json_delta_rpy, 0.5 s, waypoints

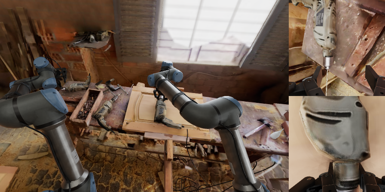R 713 -139 106, -30 6 -95, 23 97 -1, 36. L 789 637 186, 41 7 -91, -87 -26 -41, 69. Camera -111 2 995, 70 -1 -71, 2 -100 3

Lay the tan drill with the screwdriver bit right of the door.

{"right": {"position": {"x": -0.8, "y": -0.1, "z": 8.6}, "rotation": {"roll": -0.4, "pitch": -2.8, "yaw": 0.0}, "grip": 0.00}, "left": {"position": {"x": -1.4, "y": -0.2, "z": -2.2}, "rotation": {"roll": 0.0, "pitch": 0.3, "yaw": -0.3}}}
